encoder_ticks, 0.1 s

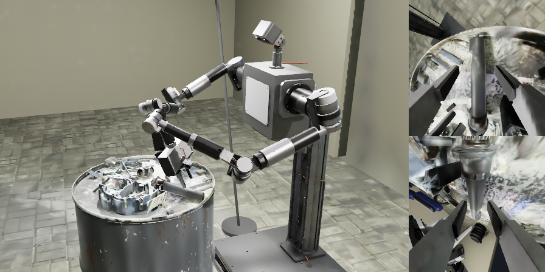R joints -26 95 37 -63 69 80 88, 529 121 87, -1 58 -82, -59 -66 -46, 28. L joints 18 87 -44 -56 116 -127 3, 493 221 85, -35 0 -94, 69 67 -27, 51. Camera 953 1677 824, -32 -88 -34, -94 34 0
1750,3126,2472,1335,2829,2959,3054,28,2256,3038,1545,1415,3370,605,2081,51

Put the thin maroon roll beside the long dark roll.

1772,3092,2489,1293,2853,2997,3073,28,2256,2992,1512,1304,3361,585,2048,50
